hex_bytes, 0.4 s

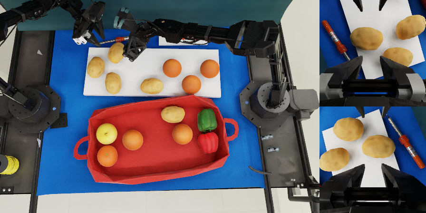R -131 862 508, -60 80 8, 31 13 94, 34. L -235 857 543, 46 85 -27, -32 -12 -94, 35. Camera 977, 0 95 30, 100 0 0

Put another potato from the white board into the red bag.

8028068038008008007678097FF7FD800800800758
